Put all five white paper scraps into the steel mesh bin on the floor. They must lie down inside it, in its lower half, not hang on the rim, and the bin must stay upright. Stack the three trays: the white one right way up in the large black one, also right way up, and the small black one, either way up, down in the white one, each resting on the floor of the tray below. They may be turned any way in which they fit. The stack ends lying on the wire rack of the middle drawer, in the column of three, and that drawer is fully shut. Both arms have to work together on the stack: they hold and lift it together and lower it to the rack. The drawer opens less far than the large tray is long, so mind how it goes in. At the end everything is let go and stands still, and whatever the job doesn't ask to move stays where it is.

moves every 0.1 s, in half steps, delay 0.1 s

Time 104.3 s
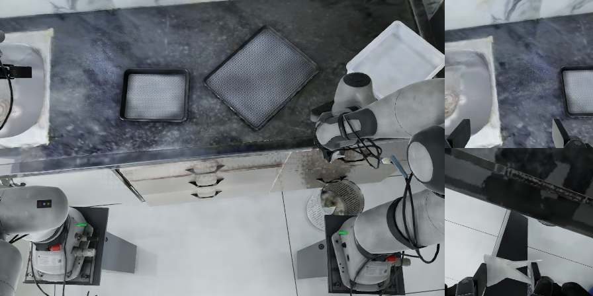C572 R605821347508595471592504538050e613659302 L373733378503588548600499494089e388685228

R584542466508532485490
R582548464505530486490
R580552464505530488490
R578556466505530490490
R578558466507530493490
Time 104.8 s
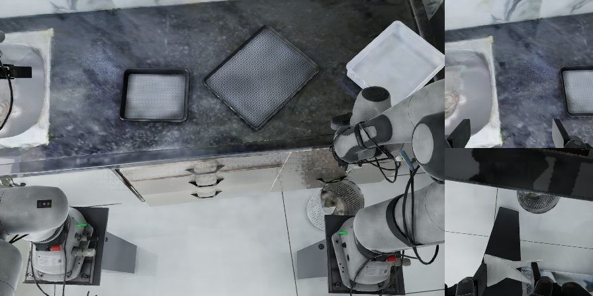C572 R620828340509595472598497522050e616661307 L373733378503588548600499494089e388685228

R578562466507530495490
R576562465507528495490
R574564467508528497490
R572566467508528499490
R570566467508526501490
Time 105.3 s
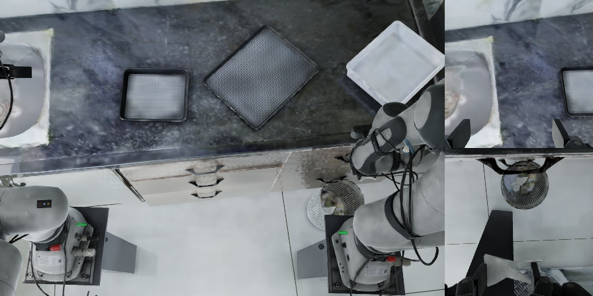C572 R634837334506596474600495505050e622666318 L373733378503588548600499494089e388685228

R570568467508526503490
R571570469508524505490
R571574473507524507490
R571580477507524507490
R562586480509524509490
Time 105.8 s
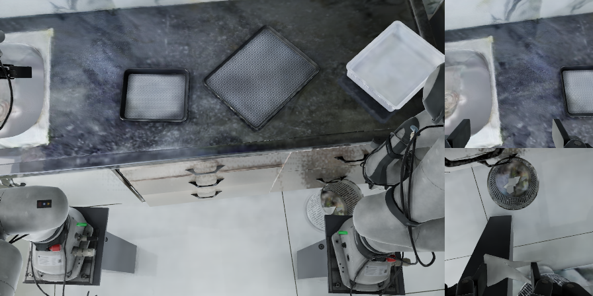C572 R647848327499597477599497486050e635676330 L373733378503588548600499494089e388685228

R556592483509524509490
R545598488509526511490
R541602492509526511490
R532606499509528511490
R526610503509530511490
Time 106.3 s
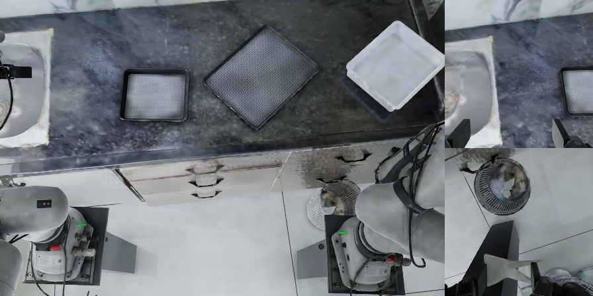C572 R658864323490598482594504467050e657693335 L373733378503588548600499494089e388685228

R518612506507530509490
R511614509507532509490
R505616515505534507490
R500616518505536507490
R496616522504538504490
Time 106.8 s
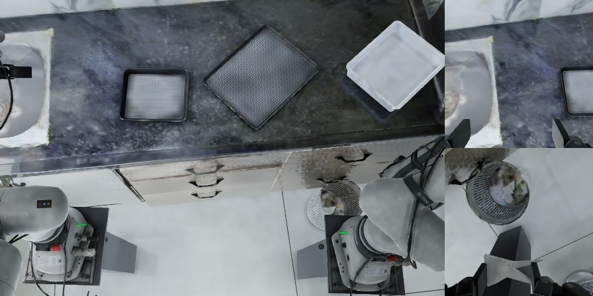C572 R660880322483597486588509453050e672710334 L373733378503588548600499494089e388685228

R492616521504538504490
R488616523502538502490
R483614524502540502490
R479614526500540502490
R477612526500538500490
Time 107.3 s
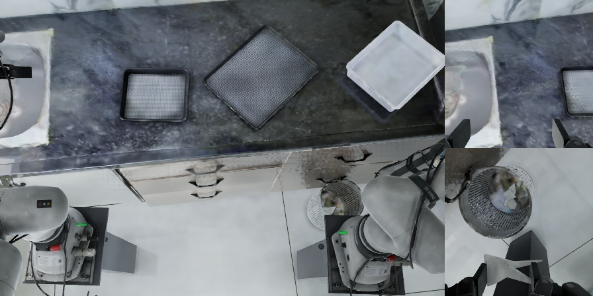C572 R659898325477597489576510435050e680729332 L373733378503588548600499494089e388685228

R477612528500538500490
R475610528500538500490
R473610527498538498490
R471610527498538498490
R469608527498536498490
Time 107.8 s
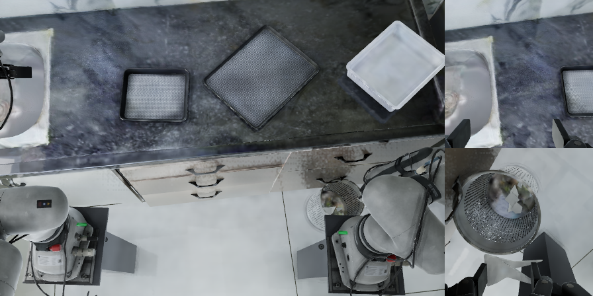C572 R653917329474596492559509420050e680748331 L373733378503588548600499494089e388685228

R469602527498534498490
R474594523498532498490
R478582520496528496490
R482568516496524496490
R484556515496520496490
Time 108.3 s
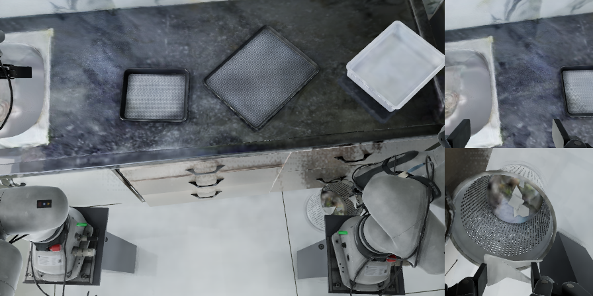C572 R649931332473596494546507411050e678761331 L373733378503588548600499494089e388685228

R487544511498514498490
R489538509498512498490
R489532507498512498490
R489530505496512498490
R487528505496510498490
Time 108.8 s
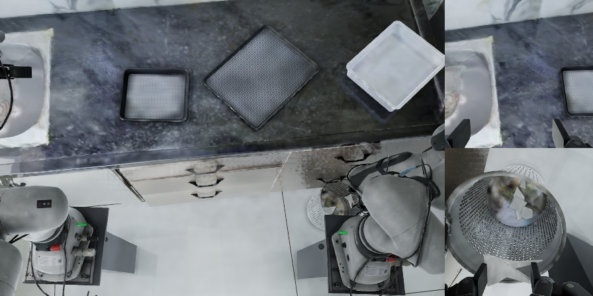C572 R647935334474596495541507409050e676766330 L373733378503588548600499494089e388685228

R488528503496510498490
R488526503496508498490
R490520501496506498531
R494514499498506498531
R494510497498504500531
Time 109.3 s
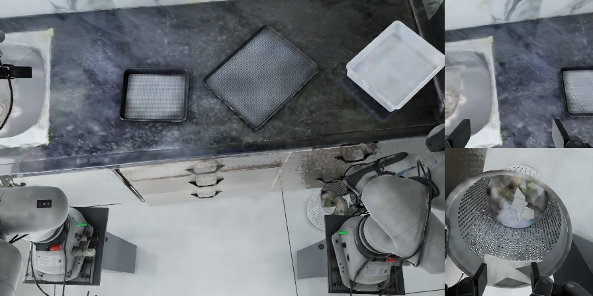C572 R646938335474596495539506408058e674769330 L373733378503588548600499494089e388685228

R496508498498504500523
R496508498498504500513
R496506498
R496506498
R496504498
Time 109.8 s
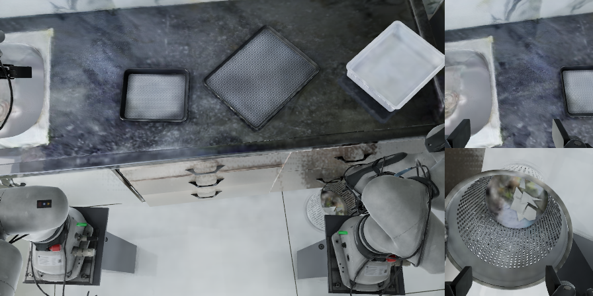C572 R646939335474596495537505407080e674770331 L373733378503588548600499494089e388685228

hold
hold
hold
hold
hold
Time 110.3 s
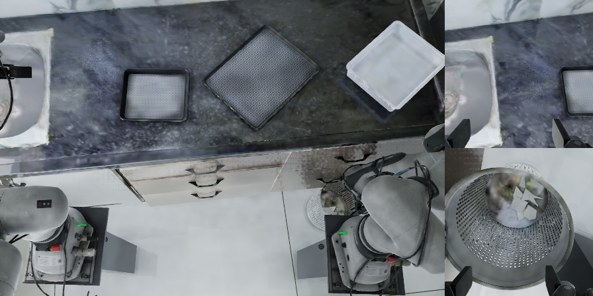C572 R645939335474596495537505407080e673770331 L373733378503588548600499494089e388685228

hold
R502498498
R502498498
hold
hold
hold
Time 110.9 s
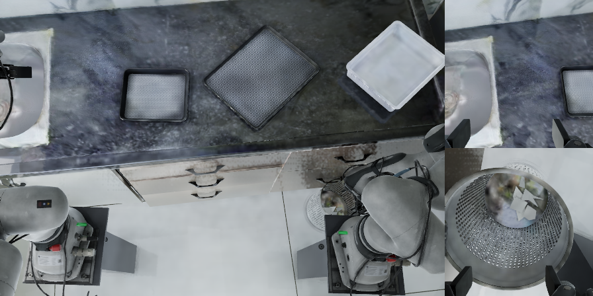C572 R646939335474596495537505407080e674768332 L373733378503588548600499494089e388685228

hold
R503462494498498498500
R505428490
R506382484497494494500
R506344482497494492500
R504320478497492492495
R500354480497496494495
R500348476495496493500
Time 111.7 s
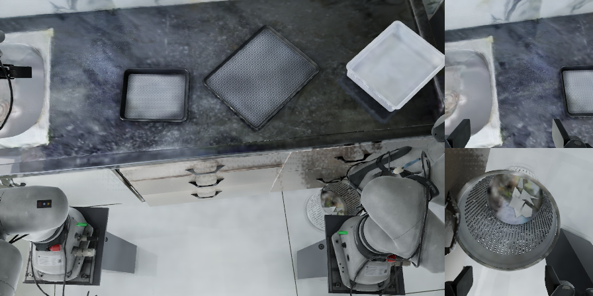C572 R647920334477597493541504409075e675753336 L373733378503588548600499494089e388685228

R500344476495496491495
R501330474495494489495
R498316478493494489491
R498354482495496491495
R500350484495496491500
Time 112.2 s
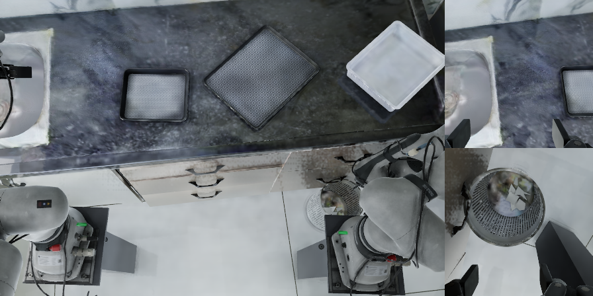C572 R646894332481598490544499410065e670727341 L373733378503588548600499494089e388685228

R496346483495494491495
R494332481493494491495
R489318487491494491491
R489356489493496493495
R487352493493494493500
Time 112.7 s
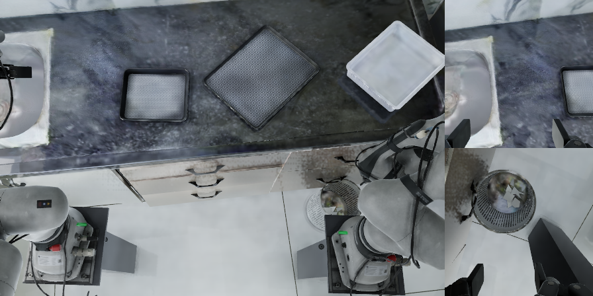C572 R645871332486598487547495412055e658701339 L373733378503588548600499494089e388685228

R480348498493494493495
R476336504493494493495
R466326519495494491491
R473362513497496494495
R466362521499496494500
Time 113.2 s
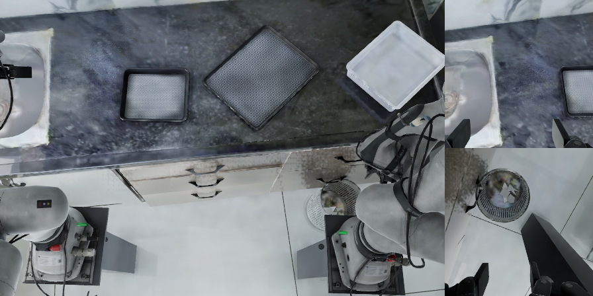C572 R640847336490598482551489415044e639676328 L373733378503588548600499494089e388685228

R455368532500494496495
R445366547502494498495
R431370565508490499491
R426380573512488501495
R433402568516490504493
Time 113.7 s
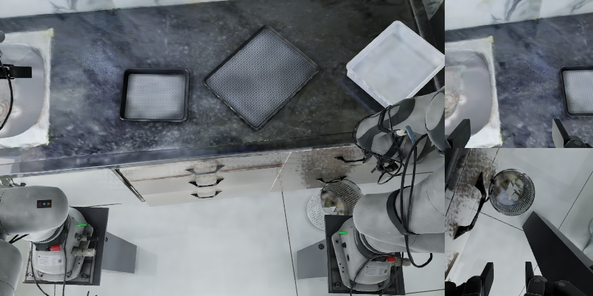C572 R630827348492598483555490417034e623662308 L373733378503588548600499494089e388685228

R440422562516490504500
R442440562516492506495
R439452564515492508500
R437458570515492508500
R437462572515490508500
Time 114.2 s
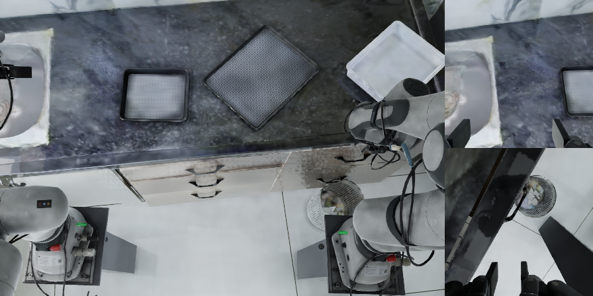C572 R621818358492599492559498419028e618658297 L373733378503588548600499494089e388685228

R436464574515490508500
R436466576515490510500
R438466576515490510500
R438468578515488508500
R438470578515488508500
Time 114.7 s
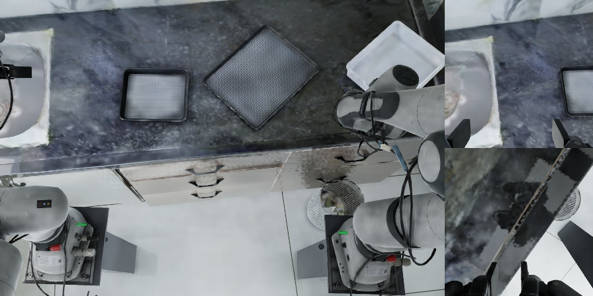C572 R609811373488599501562508422028e615658296 L373733378503588548600499494089e388685228

R438474580515488508500
R438478580515490508500
R438482582515490508500
R437484584515490508500
R437486586515490508500
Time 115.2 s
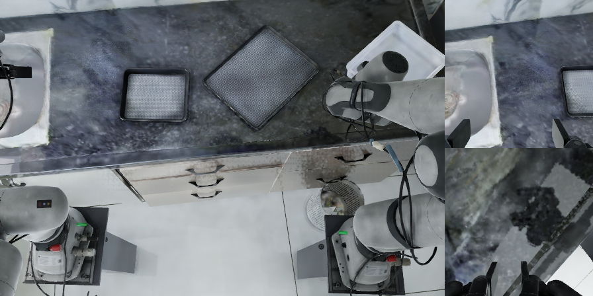C572 R598805385485599508565516426028e613658298 L373733378503588548600499494089e388685228

R439488588516490506500
R441488589516490506500
R455496568512492505500
R460496562512494505500
R462498557510496503500
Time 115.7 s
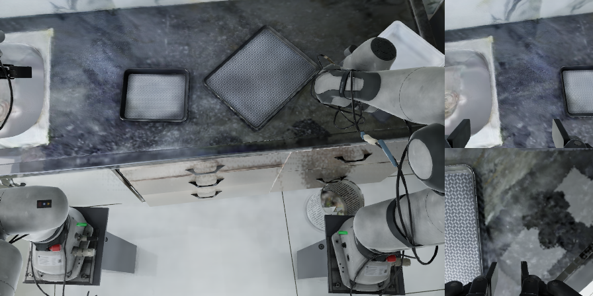C572 R589802396482598513567522429028e612659303 L373733378503588548600499494089e388685228

R464496555512496503500
R467498549510496503500
R472498543508496503500
R474500540508498503500
R476500536508498503500
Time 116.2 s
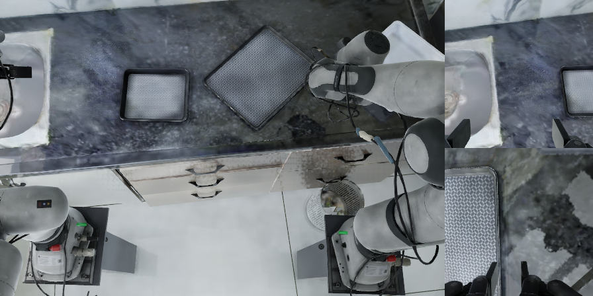C572 R585800402481597515568524431029e611660306 L373733378503588548600499494089e388685228

R479502534508498503500
R479502532508498503500
R479502532506500503500
R481500530506500503500
R483502524506500503500
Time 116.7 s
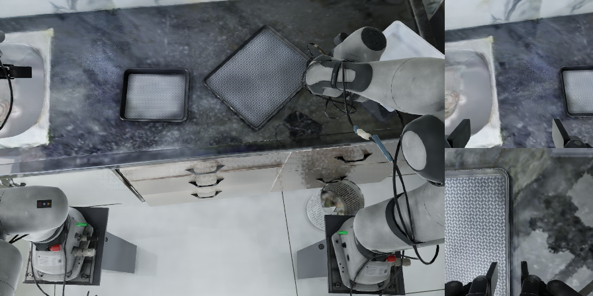C572 R582799405480597517569526432029e611661307 L373733378503588548600499494089e388685228

R488504521
R490504517
R492504515
R492504515
R492504515
R493504513
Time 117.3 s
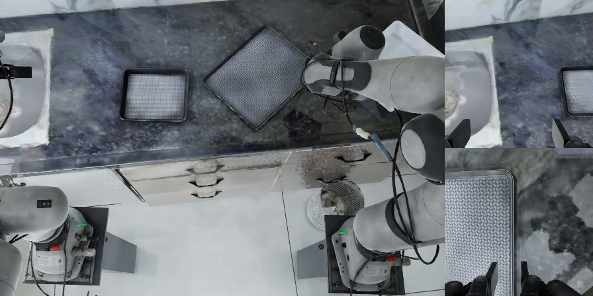C572 R582799406480596518569527432029e610661308 L373733378503588548600499494089e388685228

R495504510
R499502506
hold
hold
hold
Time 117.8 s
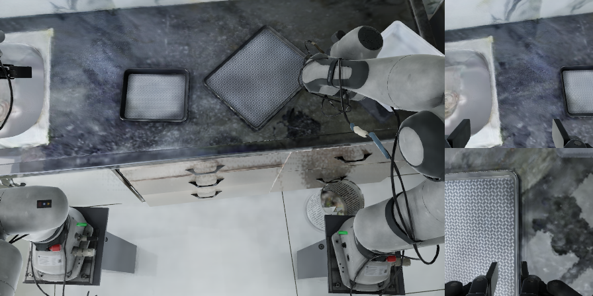C572 R581800408480596519568528433029e610662309 L373733378503588548600499494089e388685228

hold
hold
hold
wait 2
R489518493
R479538490
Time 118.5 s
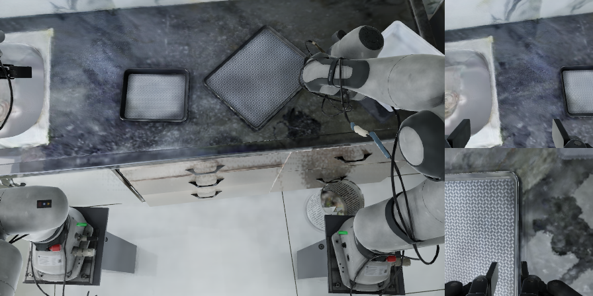C572 R580800408479596519569528433029e610662311 L373733378503588548600499494089e388685228

R469560487
R465578484
R464588482
R462590482
R465584486
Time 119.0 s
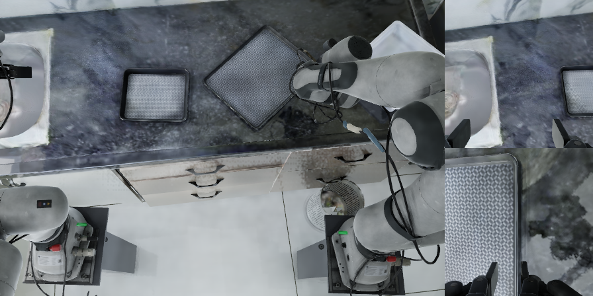C572 R574813405479596519568528433029e608666319 L373733378503588548600499494089e388685228

R469574493
R478552500
R481544506
R485538511
R487534511
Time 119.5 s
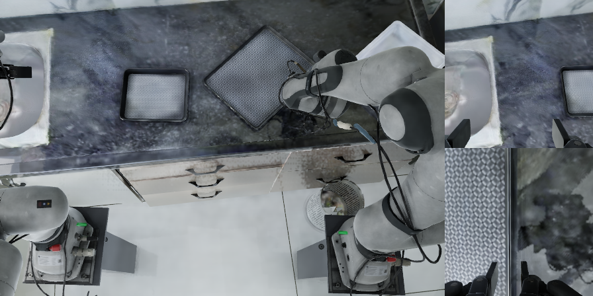C572 R571821404479596518569528433029e606670326 L373733378503588548600499494089e388685228

R489526509
R491524509
R493522509
R493524509
R493524507
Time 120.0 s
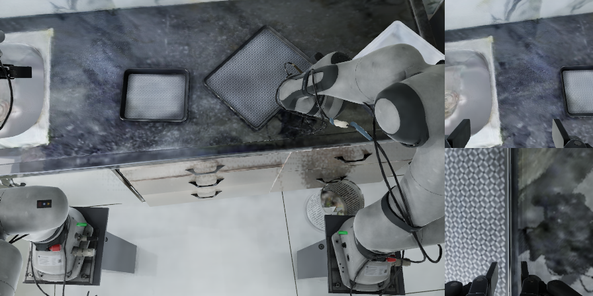C572 R570825404479596518569528433029e605673330 L373733378503588548600499494089e388685228

R493524507
R493522507
R495516506
R495512506
R497508506
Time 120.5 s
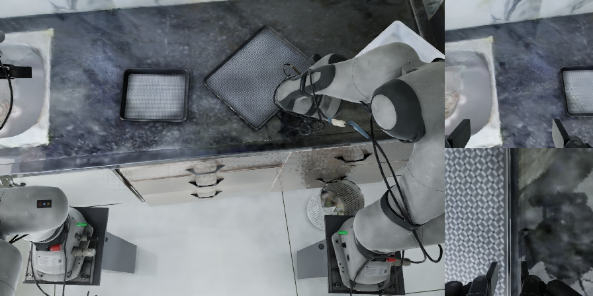C572 R569828405479596518569528433029e605675332 L373733378503588548600499494089e388685228

R498506504
R498504504
R498504504
R498504502500500500471
R498504502500500500471
R498502500500500500474
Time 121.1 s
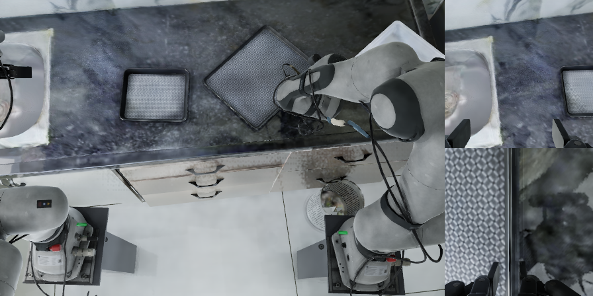C572 R569829405479596519569528433010e604676333 L373733378503588548600499494089e388685228

R498500500500500500485
R498500500500500500495
hold
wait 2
R498462496504504502497
R497428494507508507497
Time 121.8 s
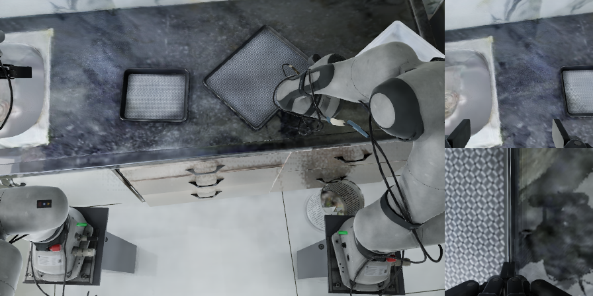C572 R569829405479596519568528432003e604675332 L373733378503588548600499494089e388685228

R488404483509524507497
R485386470512536505497
R481400450508544503497
R471416433508548501497
R470442421506552501496
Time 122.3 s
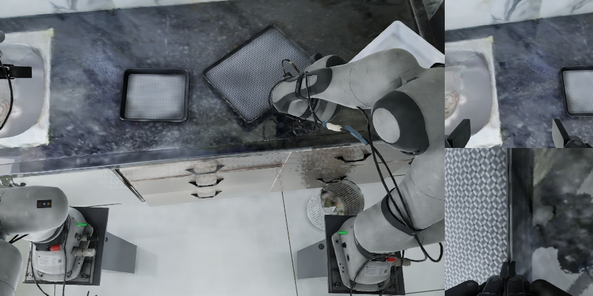C572 R563817400482595527552532421004e598670321 L373733378503588548600499494089e388685228

R472462419506556503496
R475478425504558502496
R478488434504560502496
R483506448504558504496
R486522458504554504496e426518456
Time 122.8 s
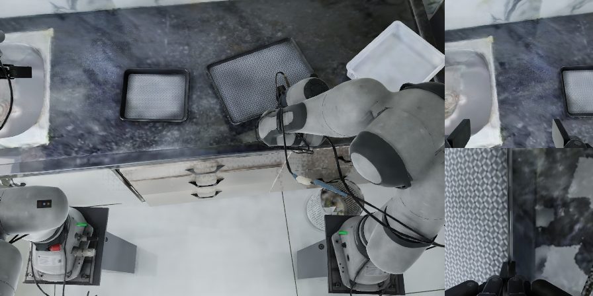C572 R557817388490595531528532410004e586668310 L373733378503588548600499494089e388685228

R491528473504544502496
R503534492504528500496
R509532509504518500496
R513530515502514502496
R510522517502512502496
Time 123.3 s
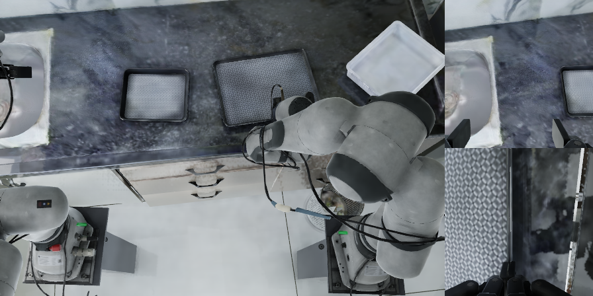C572 R555824383496594534514534407003e577672308 L373733378503588548600499494089e388685228

R507516515500510504496
R501514512502508504497
R499514510502508504497
R499510510502506504497
R499510510500506504497
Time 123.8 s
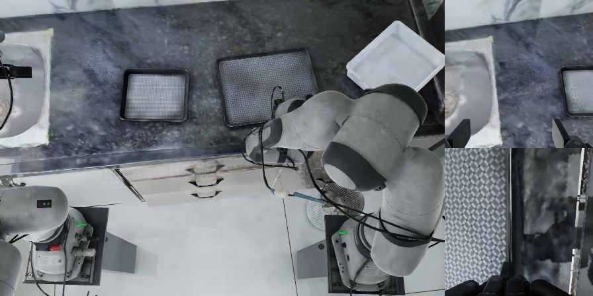C572 R555827384497594534513534407003e576674313 L373733378503588548600499494089e388685228

R499510510500506504497
R499504510500506504497
R499500510502506504497
R499498508500506504497
R499498508500504504497
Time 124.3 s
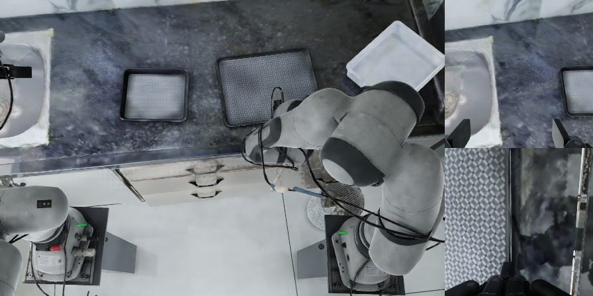C572 R555828384496594534513534407003e576675315 L373733378503588548600499494089e388685228

R499498508500504504497
R501498508500504504497
R501498506
hold
hold
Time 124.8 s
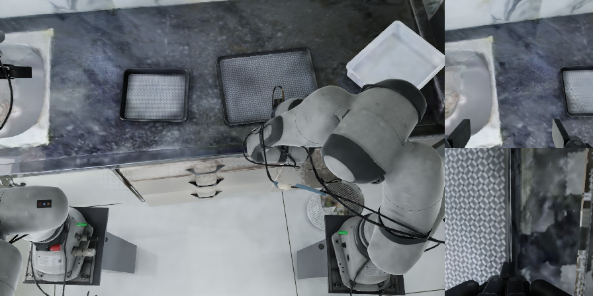C572 R555828385496594534511534407003e577675316 L373733378503588548600499494089e388685228

hold
hold
hold
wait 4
R500498496500500500521
R500498496500500500521
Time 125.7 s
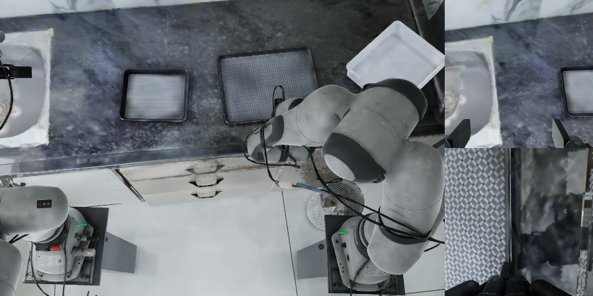C572 R555828385496594534510534407004e577675316 L373733378503588548600499494089e388685228

R500498496500500500519
R500498496500500500509
R500498496
R500498496
R500498496
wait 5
